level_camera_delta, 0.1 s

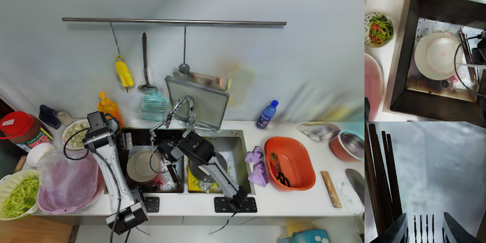R -45 1144 497, -7 93 36, 94 -6 32, 33. L -264 729 375, -8 92 39, 98 0 21, 98. Camera 1178, 2 83 56, 100 -2 0

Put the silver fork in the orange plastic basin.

R501505497499499499501 L500500500500500500501
